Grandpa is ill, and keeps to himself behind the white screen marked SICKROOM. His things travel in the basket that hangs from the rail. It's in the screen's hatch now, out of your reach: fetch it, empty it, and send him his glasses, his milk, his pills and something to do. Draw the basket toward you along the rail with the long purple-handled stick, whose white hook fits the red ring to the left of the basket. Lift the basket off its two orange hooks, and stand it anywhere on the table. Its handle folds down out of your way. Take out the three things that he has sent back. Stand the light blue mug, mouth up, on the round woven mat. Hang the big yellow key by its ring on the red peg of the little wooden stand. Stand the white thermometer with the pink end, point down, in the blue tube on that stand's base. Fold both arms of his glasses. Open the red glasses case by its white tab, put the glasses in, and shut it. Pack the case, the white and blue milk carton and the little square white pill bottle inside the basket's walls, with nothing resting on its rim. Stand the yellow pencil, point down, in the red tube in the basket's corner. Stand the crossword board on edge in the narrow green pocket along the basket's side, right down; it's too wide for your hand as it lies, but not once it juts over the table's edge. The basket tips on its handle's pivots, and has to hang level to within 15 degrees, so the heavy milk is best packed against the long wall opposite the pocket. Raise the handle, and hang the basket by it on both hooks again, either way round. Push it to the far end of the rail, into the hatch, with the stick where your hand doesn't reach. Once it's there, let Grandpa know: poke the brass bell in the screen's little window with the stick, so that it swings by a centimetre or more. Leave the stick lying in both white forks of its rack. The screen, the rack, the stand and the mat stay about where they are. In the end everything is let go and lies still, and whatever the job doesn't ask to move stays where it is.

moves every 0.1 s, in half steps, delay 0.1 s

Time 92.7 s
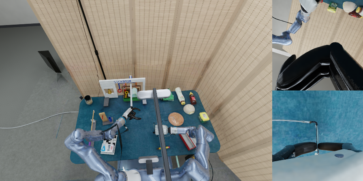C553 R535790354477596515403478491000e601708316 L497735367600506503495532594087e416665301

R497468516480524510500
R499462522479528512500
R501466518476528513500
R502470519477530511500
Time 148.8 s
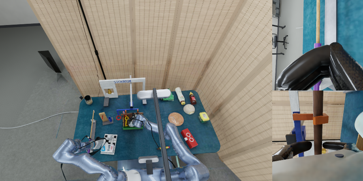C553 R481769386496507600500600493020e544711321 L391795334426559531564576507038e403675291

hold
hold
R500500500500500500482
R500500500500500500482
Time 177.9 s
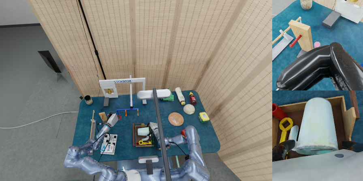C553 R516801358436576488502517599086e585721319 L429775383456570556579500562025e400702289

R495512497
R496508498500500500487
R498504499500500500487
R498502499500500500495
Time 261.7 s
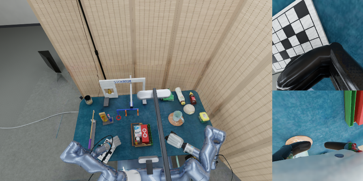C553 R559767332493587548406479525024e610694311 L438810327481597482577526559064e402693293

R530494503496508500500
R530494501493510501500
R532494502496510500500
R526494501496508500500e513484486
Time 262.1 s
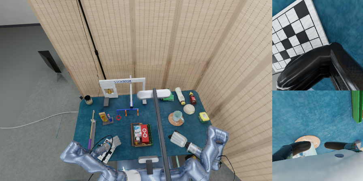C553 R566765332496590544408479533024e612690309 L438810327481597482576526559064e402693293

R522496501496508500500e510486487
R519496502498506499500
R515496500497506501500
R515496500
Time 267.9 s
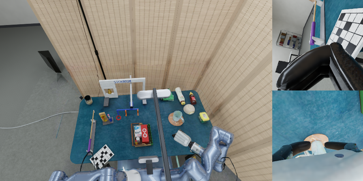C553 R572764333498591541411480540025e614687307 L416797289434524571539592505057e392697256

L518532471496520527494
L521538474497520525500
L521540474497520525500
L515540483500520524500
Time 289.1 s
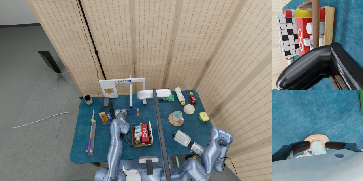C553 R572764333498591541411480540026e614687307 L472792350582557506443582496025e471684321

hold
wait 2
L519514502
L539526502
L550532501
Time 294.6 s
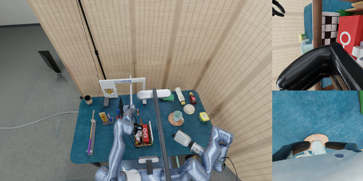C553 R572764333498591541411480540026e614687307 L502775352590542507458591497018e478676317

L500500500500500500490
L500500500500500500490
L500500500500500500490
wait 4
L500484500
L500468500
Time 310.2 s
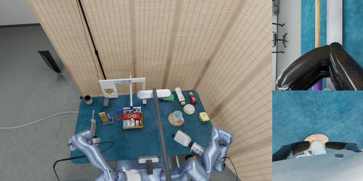C553 R572764333498591541411480540027e614687307 L383802337425560528564577506017e417687309

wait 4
L500472500
L502444501
L509418495500502500490
L522412481498502499490
L535406472497502497490
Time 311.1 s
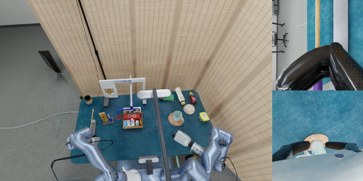C553 R572764333498591541411480540027e614687307 L386788334426562527565576505017e420675308

L541404468497500497490
L542404462501506498490
L541404459504512500490
L525430461511520505490
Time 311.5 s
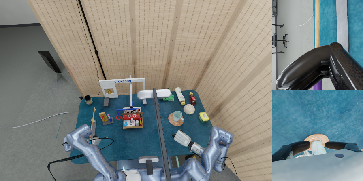C553 R572764333498591541411480540027e614687307 L395769326428563529566575502017e424658301

L510456469517528510490
L506480459517526510490
L513492453516526509490
L533500452504512502490
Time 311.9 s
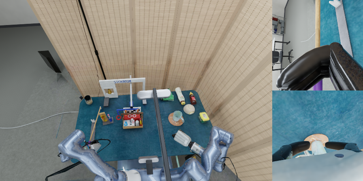C553 R572764333498591541411480540027e614687307 L398763320433553551561579497017e422650293

L545504455493502497490
L554502459491504496490
L530500474495502497490
L534500483493502497490
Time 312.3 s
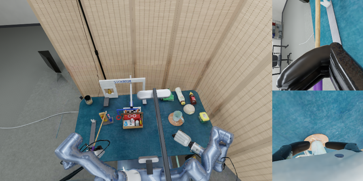C553 R572764333498591541411480540027e614687307 L407764311436557552563578492017e423647288

L544502481490502498490
L548504482490504498490
L530502487492502498490
L524502500493506501490
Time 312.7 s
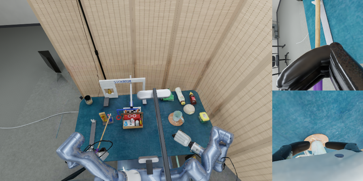C553 R572764333498591541411480540027e614687307 L416765307438562549564576486017e426645288

L522502510494510504490
L518502513497510503490
L514502509497508503490
L512502508495506502490
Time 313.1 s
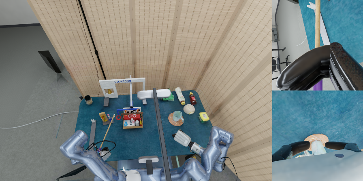C553 R572764333498591541411480540027e614687307 L419765309439562550561576480017e430644290

L514502509497508501490
L511502510497508501490
L512502508497506503490
L510500507
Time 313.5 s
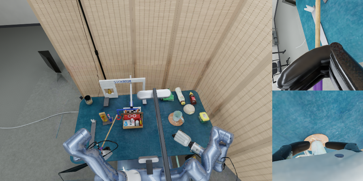C553 R572764333498591541411480540027e614687307 L422766310441563551560576475017e432644292

L503500503
hold
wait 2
L500514504
L501530507
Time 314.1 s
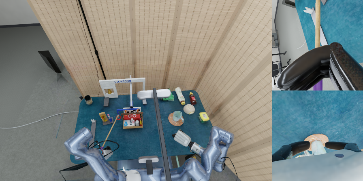C553 R572764333498591541411480540027e614687307 L423767312441562552559577474017e432645294

L497538503
L496538498
L505528509498496499490
L510520522498492499490
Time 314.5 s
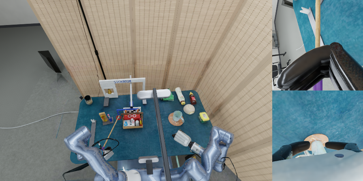C553 R572764333498591541411480540027e614687307 L423773312441563551559577474017e429650297

L517510539500492500490
L521506545502492501490
L528502559504492500490
L529504566503488499490
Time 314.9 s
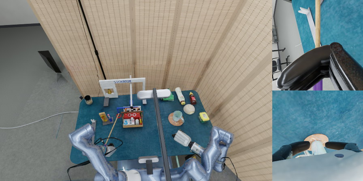C553 R572764333498591541411480540027e614687307 L427776321437563546561576479017e433652302

L517502545
L517500543502496501490
L523504555502490501490
L521502545
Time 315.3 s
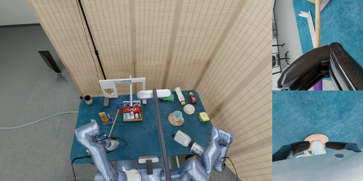C553 R572764333498591541411480540027e614687307 L430776330435562543562576483017e438653305

L517502543503496499490
L520504558502492501490
L518500546
L518500546502498501490
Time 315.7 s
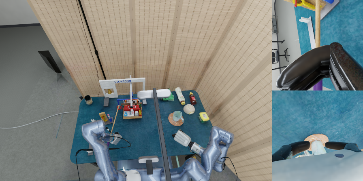C553 R572764333498591541411480540027e614687307 L434777340433562540563577488017e444654308

L521504560501492498490
L517502545
L516502542502498501490
L519504559502494501490
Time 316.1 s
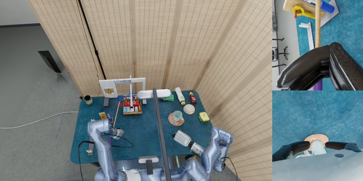C553 R572764333498591541411480540027e614687307 L438778350431562537564576491017e450657311

L516500547
L513502543502500501490
L515504558502496501490
L512500545
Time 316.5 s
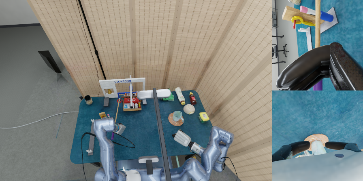C553 R572764333498591541411480540027e614687307 L441779362429562534565576496018e456661314

L510500544502498501490
L512502560502496501490
L508502545
L507502543501500503490
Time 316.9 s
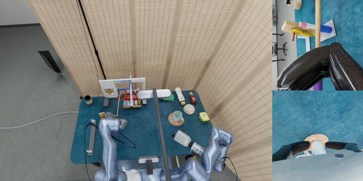C553 R572764333498591541411480540027e614687307 L443779372428561533564577498018e460667317

L510502555500496500490
L504502539
L499504530
L501504536501498503490
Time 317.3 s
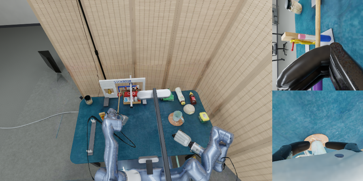C553 R572764333498591541411480540027e614687307 L445780380428562531565576500018e463672319

L500500529
L498500523
L497500525
L498502523
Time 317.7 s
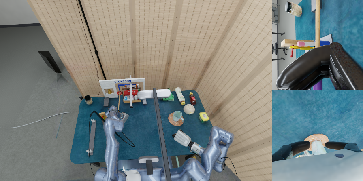C553 R572764333498591541411480540027e614687307 L446780386427561531564577501018e463676320

L498502519
L497502516
L496500514
L497500507
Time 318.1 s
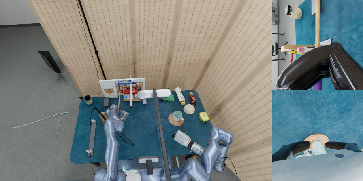C553 R572764333498591541411480540028e614687307 L446780390427561531564577501018e463680321

L497500507
L499500513
L497500512
L497500505
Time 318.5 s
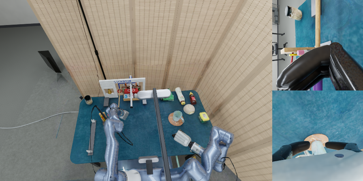C553 R572764333498591541411480540028e614687307 L446780392427561532564577501018e462682322

hold
hold
hold
hold
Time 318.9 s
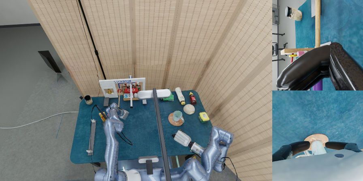C553 R572764333498591541411480540028e614687307 L446780392427560532564577501018e462682322

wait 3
L494500489
L490500478
L495476487
L502452501
L504452486
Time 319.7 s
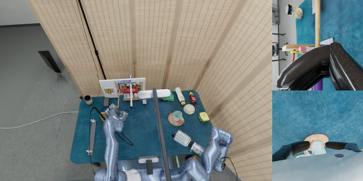C553 R572764333498591541411480540028e614687307 L445776389427560532564577500018e463677320

L500462462
L502480448501496498490
L507492451503494497490
L506498454501494498490
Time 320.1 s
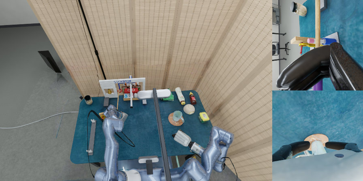C553 R572764333498591541411480540028e614687307 L445773379426560531564577501018e464668317

L505496476
L504508495501484498490
L503520503501474498490
L505522504500478500490
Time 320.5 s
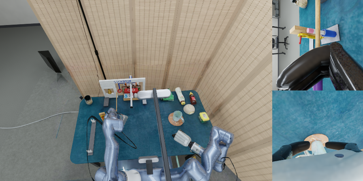C553 R572764333498591541411480540028e614687307 L445774376425561524564577506018e465665316

L503518503500482500490
L503514503502486501490
L498514504502486501490
L501514503500486500490
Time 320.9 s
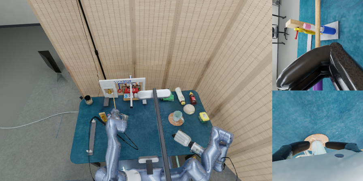C553 R572764333498591541411480540028e614687307 L445778376422561513562577516018e469669317

L501514503500486500490
L499510502500490500490
L499504502
hold
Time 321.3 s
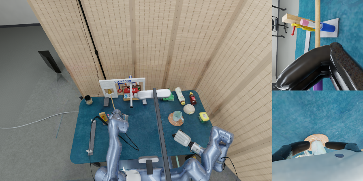C553 R572764333498591541411480540028e614687307 L446780376421561508561577519018e470672317

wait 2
L491500524
L485500542
L486500531
L488502521
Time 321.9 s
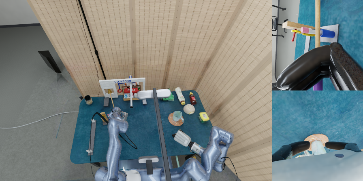C553 R572764333498591541411480540028e614687307 L444780382421561508561576520018e469676319

L489502524
L489502524
L494502513
L493500510
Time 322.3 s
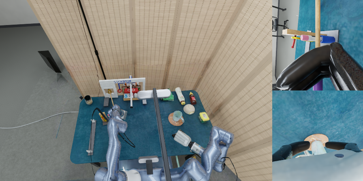C553 R572764333498591541411480540028e614687307 L442780387421561508561576520018e467680320

L493500510
L492502512
L494502513
L494500513
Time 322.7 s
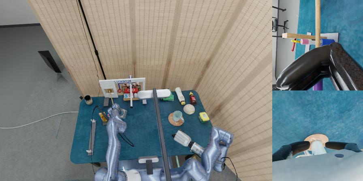C553 R572764333498591541411480540028e614687307 L441780390421561508562576520018e466682321

L494500508
L495500502
hold
hold
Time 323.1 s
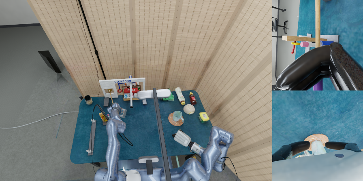C553 R572764333498591541411480540028e614687307 L441780391421561508562576520018e466683321

hold
L507500475
L515500448
L529496438
L528490440
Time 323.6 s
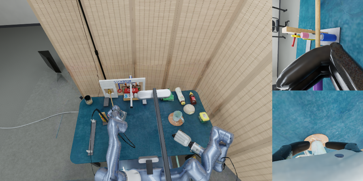C553 R572764333498591541411480540028e614687307 L443781381421560508561577519018e468676319

L497464439497498497490
L470438442493496497490
L445422452494498499490
L439422452492502498490
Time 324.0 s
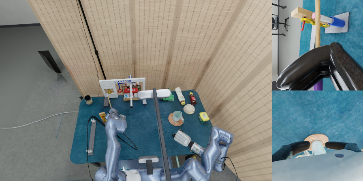C553 R572764333498591541411480540028e614687307 L438771369421562504562577516018e467663314

L439438461495504497490
L445458466499506497490
L447466467502506496490
L464476479
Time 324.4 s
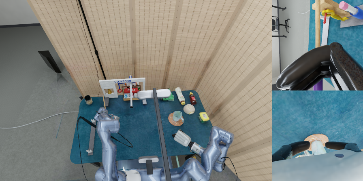C553 R572764333498591541411480540028e614687307 L427761362422563506563577512018e460655310

L461490480503504497490
L449500472507510499490
L432502466507506499490
L461500480505502498490
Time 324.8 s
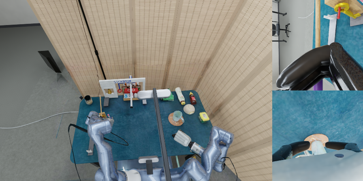C553 R572764333498591541411480540028e614687307 L416759357423562513564576511018e451651307

L465514480503502497490
L458528476506506496490
L443532467505504498490
L464520479
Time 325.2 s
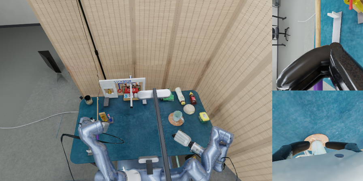C553 R572764333498591541411480540028e614687307 L405763351424562520565575511018e439653306

L469526481503500497490
L465536481505506498490
L450544470
L456548475501502498490
